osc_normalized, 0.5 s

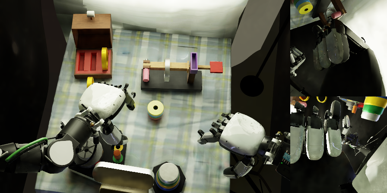R 319 -204 61, -39 65 -65, -70 -67 -25, 79, tips 40 125 69, 42 18 77, 27 75 4, 41 71 -10, 53 70 -27. L 370 28 109, 0 -60 -80, 98 -15 11, 67, tips 15 -118 84, 16 -26 86, 19 -74 17, 37 -73 8, 51 -74 -6. Camera 11 -50 1016, 43 4 -90, 8 -100 0

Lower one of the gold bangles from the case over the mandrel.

[0.000, 0.000, 0.000, 0.000, 0.000, 0.000, -0.65, 0.000, 0.000, 0.000, 0.000, 0.000, 0.000, 0.000, 0.000, 0.000, 0.000, 0.000, 0.000, 0.000, 0.000, 0.000, 0.279, 0.272, -0.027, 0.240, -0.105, 0.148, -0.54, 0.000, 0.000, 0.000, 0.000, 0.000, 0.000, 0.000, 0.000, 0.000, 0.000, 0.000, 0.000, 0.000, 0.000, 0.000]
